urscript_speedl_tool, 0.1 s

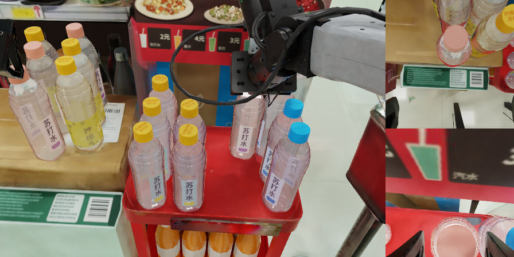R 115 353 490, 0 72 70, 100 0 1, 52. L -282 245 362, 0 88 47, 100 -1 2, 98. Camera 551, 1 70 72, 100 -1 0

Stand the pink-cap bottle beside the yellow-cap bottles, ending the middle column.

speedl(in_tool([0.003, -0.004, 0.005, 0.00, 0.00, 0.00]), a=5) # right
rq_move(116) # right
speedl(in_tool([0.000, 0.000, 0.000, 0.00, 0.00, 0.00]), a=5) # left
rq_move(0) # left
